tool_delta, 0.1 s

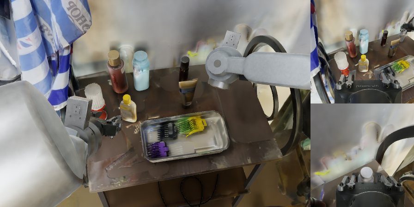R 245 873 745, 25 72 65, 93 0 -36, 41. L -114 728 445, 16 69 70, 97 0 -23, 48. Camera 957, 0 84 55, 100 0 0

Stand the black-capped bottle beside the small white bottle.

R500500500500500500503 L500500500500500500501
